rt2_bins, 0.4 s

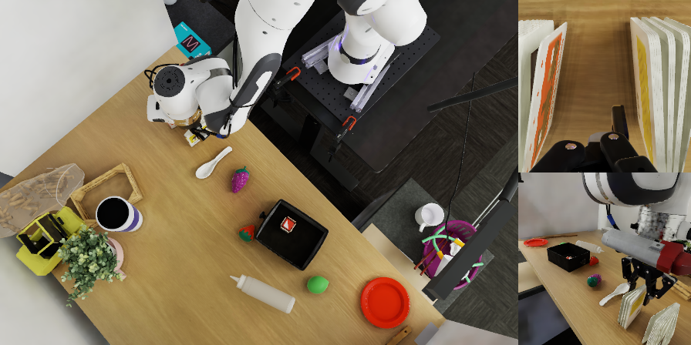R 510 -165 290, -2 -1 -100, 0 100 -1, 44. Camera 649 244 1474, -15 -15 -98, -71 70 0

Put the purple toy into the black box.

0 128 128 128 129 128 129 129
